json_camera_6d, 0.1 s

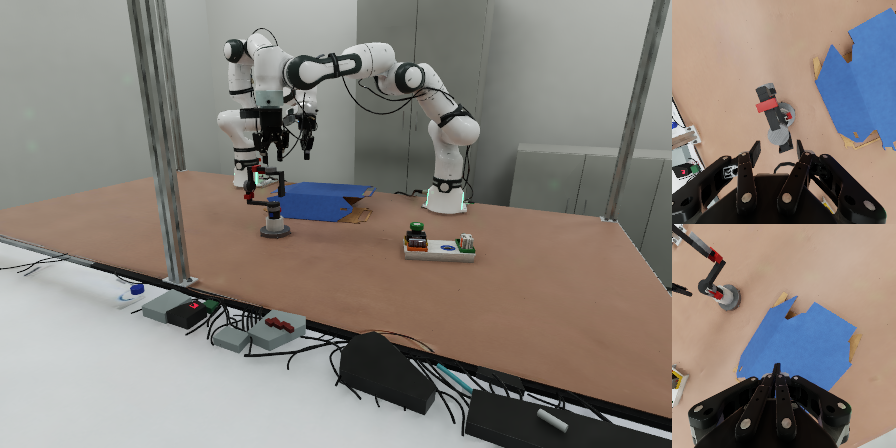R -124 -285 1661, -1 100 9, -35 -9 93, 0. L -215 -217 1329, -1 95 32, 65 -24 72, 62. Camera 487, 0 -95 -32
{"right": {"position": [-0.124, -0.285, 1.661], "rotation": [-0.936, 0.021, -0.353, -0.353, -0.085, 0.932], "gripper": 0.000}, "left": {"position": [-0.215, -0.217, 1.329], "rotation": [-0.759, -0.211, 0.616, 0.651, -0.236, 0.721], "gripper": 0.062}}

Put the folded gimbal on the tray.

{"right": {"position": [-0.125, -0.298, 1.704], "rotation": [-0.977, 0.078, -0.197, -0.205, -0.120, 0.971], "gripper": 0.000}, "left": {"position": [-0.214, -0.214, 1.330], "rotation": [-0.760, -0.208, 0.615, 0.650, -0.237, 0.722], "gripper": 0.062}}
